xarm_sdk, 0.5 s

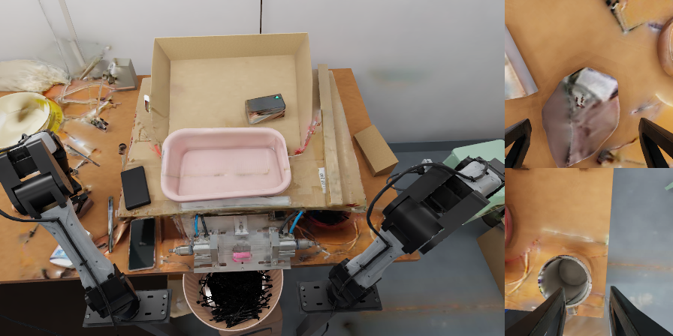R 212 -525 138, 34 9 -94, 7 -100 -7, 41. L 320 517 54, -22 22 -95, 67 75 2, 98. Camera -178 -35 910, 57 -3 -82, -5 -100 0
right.set_servo_cartesian([211.8, -524.8, 137.6, -175.7, -20.0, 2.4])
right.set_gripper_position(355)
left.set_servo_cartesian([320.2, 517.1, 53.8, 178.7, -18.1, 138.6])
left.set_gripper_position(850)

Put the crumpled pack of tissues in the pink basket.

right.set_servo_cartesian([211.8, -524.7, 137.7, -175.7, -20.0, 2.4])
right.set_gripper_position(345)
left.set_servo_cartesian([313.3, 516.2, 16.4, 179.9, -19.0, 138.8])
